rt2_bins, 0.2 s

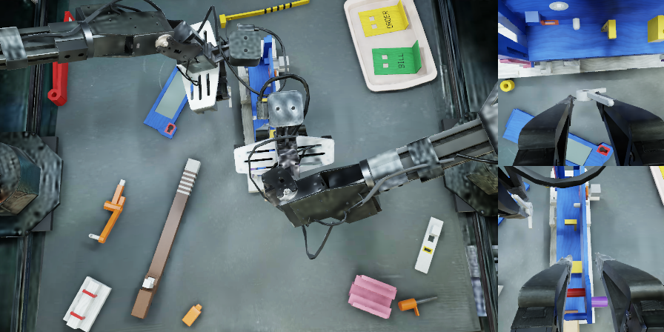R 52 -45 138, 75 3 -66, 5 -100 1, 21. L 141 44 101, -1 -40 -92, -100 -3 2, 19. Camera -199 8 874, 24 0 -97, -4 -100 -1

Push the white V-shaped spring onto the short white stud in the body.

0 128 128 127 128 128 128 174 128 124 128 128 128 129 255
